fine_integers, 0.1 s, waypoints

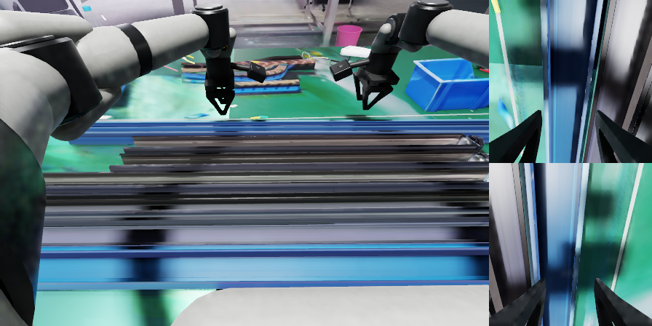R 631 -254 115, 5 0 -100, 100 3 5, 42. L 620 121 117, 6 0 -100, -100 -4 -6, 46. Base. Camera 65 61 463, 70 1 -71, -1 -100 -2
63145,-25354,11512,21615,22229,569,4181,61966,12125,11692,-22345,21547,-652,4613,0,0,0

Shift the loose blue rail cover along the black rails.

63130,-25378,11477,21699,22203,516,4197,61923,12047,11719,-22439,21561,-663,4662,1279,-21,0
